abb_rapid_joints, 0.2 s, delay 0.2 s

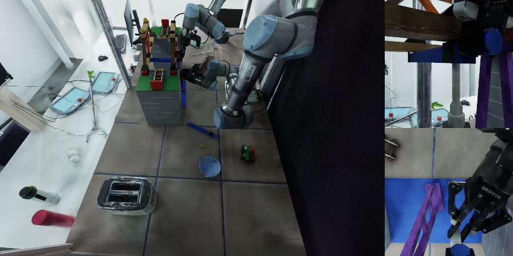R joints 35 -20 92 -115 101 -118, 509 74 348, 27 4 -96, -7 100 2, 20. L joints -19 -127 -103 19 40 -199, 542 80 248, 90 -44 1, -44 -90 0, 20. Camera 384 1118 1019, 2 -57 -82, -100 -5 1
T_ROB_R: MoveAbsJ [35.0,-20.3,92.0,-115.1,100.9,-117.5], vmax, fine, tool0;
T_ROB_R: g_MoveTo 20.5;
T_ROB_L: MoveAbsJ [-19.5,-126.6,-103.1,19.5,40.5,-198.7], vmax, fine, tool0;
T_ROB_L: g_MoveTo 19.9;

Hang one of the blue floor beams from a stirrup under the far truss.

T_ROB_R: g_MoveTo 0.0;
T_ROB_L: MoveAbsJ [-20.3,-127.5,-107.5,25.1,41.2,-199.2], vmax, fine, tool0;
T_ROB_L: g_MoveTo 0.4;
